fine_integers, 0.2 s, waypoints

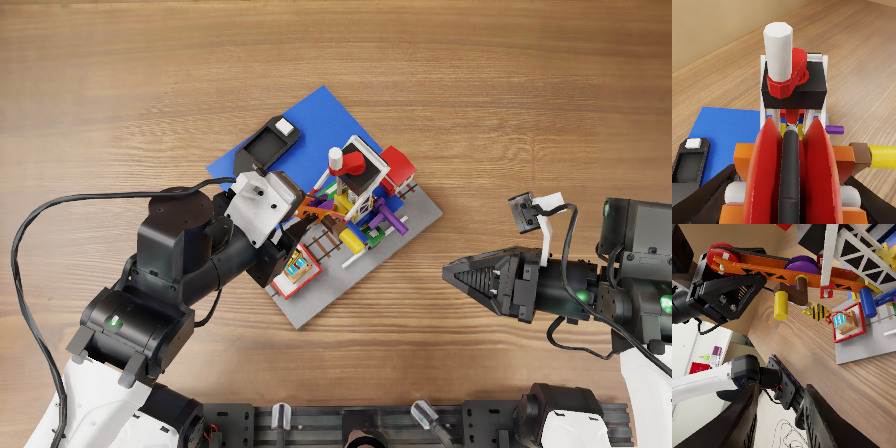R 173 -110 266, 24 91 -33, 36 -40 -84, 26. L 255 77 257, 62 -62 -48, -72 -70 -1, 45. Camera 29 21 890, 31 1 -95, -1 -100 -1
17289,-10963,26616,-19313,-2073,-4930,2629,25507,7718,25684,22227,-9468,13199,4550

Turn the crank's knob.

17301,-10959,26644,-19322,-2069,-4942,2585,25110,7386,25821,21999,-9674,13063,5766
